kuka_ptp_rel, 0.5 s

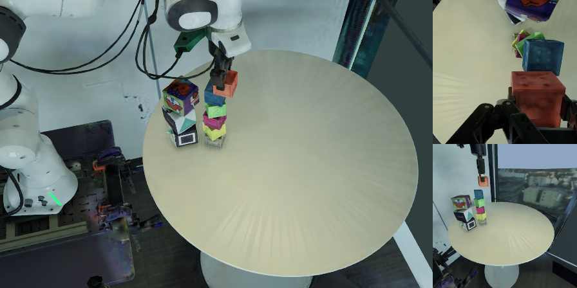R joints -1 -3 3 -114 2 112 36, 548 21 336, 2 3 -100, 55 84 3, 50. Camera 324 -791 1216, 14 56 -81, 97 -24 0

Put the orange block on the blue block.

PTP_REL {A1 1.30, A2 0.28, A3 1.63, A4 -0.02, A5 0.04, A6 0.26, A7 3.06}
GRIP(10.0)
